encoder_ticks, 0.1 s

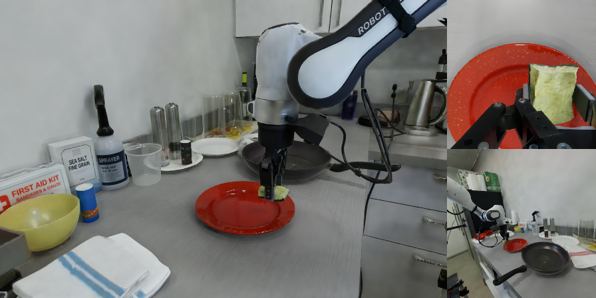R joints 24 18 -17 -116 4 134 3, 594 67 95, 0 -3 -100, -3 100 -3, 47. Camera 422 594 387, 47 -82 -33, -87 -49 -2
2318,2257,1849,726,2095,3575,2079,47

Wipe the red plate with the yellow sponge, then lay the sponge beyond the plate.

2276,2362,1863,869,2143,3533,2023,8
